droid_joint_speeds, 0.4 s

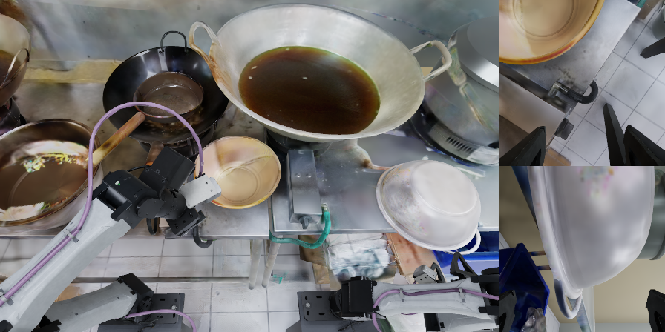R joints -100 135 35 71 -82 -113, 108 -592 27, 95 -30 -7, 4 -12 99, 90. L joints -36 61 64 -68 2 21, 184 116 223, 31 -28 -91, -83 -55 -11, 54. Camera -117 4 856, 56 -3 -83, -2 -100 3

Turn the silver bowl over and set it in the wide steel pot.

[0.33, 0.11, 0.22, 0.17, 0.04, 0.13, 0.00, 0.00, 0.00, 0.00, 0.00, 0.00, 0.00, 0.39]
